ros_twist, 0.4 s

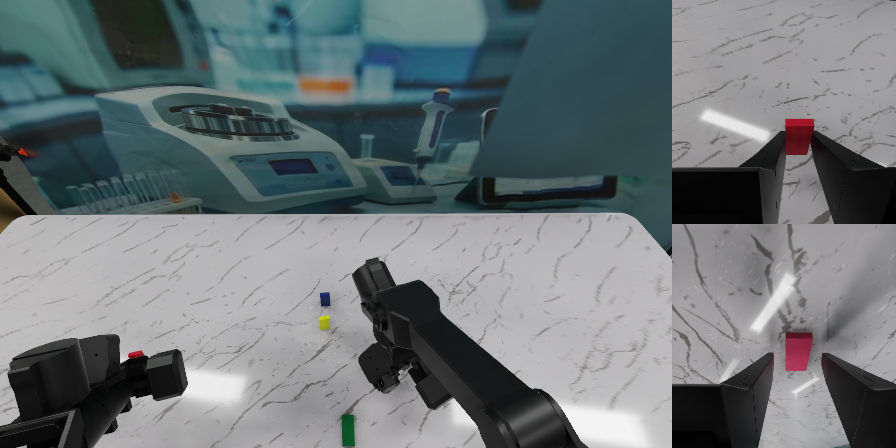R 429 -155 23, 19 -38 -91, 89 45 0, 36. L 386 318 79, 72 18 -67, 24 -97 0, 17. Camera 182 -11 619, 69 1 -72, 1 -100 -1

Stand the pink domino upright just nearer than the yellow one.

right_twist: {linear: {x: 0.001, y: 0.000, z: -0.017}, angular: {x: 0.00, y: 0.00, z: 0.00}}
right_gripper: {position: 0.038}
left_twist: {linear: {x: 0.000, y: 0.000, z: 0.000}, angular: {x: 0.00, y: 0.00, z: 0.00}}
left_gripper: {position: 0.013}
